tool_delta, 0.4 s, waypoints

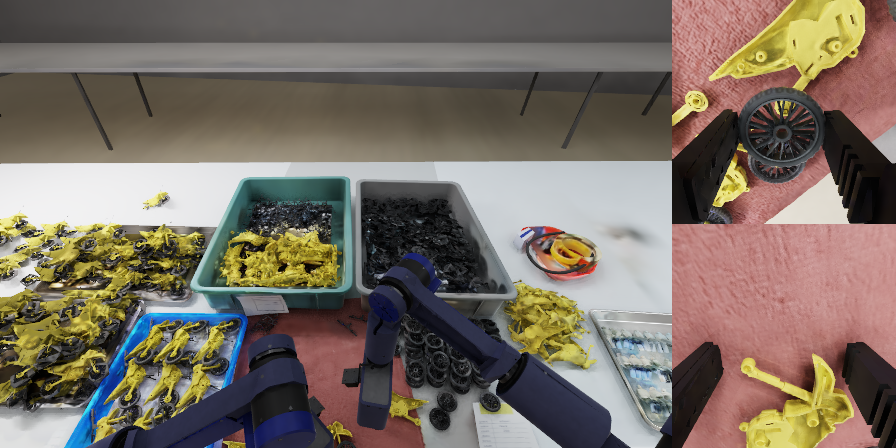R 69 636 264, 0 100 -1, 17 1 98, 52. L -66 610 180, 1 100 0, 69 0 -72, 36. Base. Camera 653, 0 63 78, 100 0 0

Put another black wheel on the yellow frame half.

R500500500500500500501 L501501505500501500495 B500500500
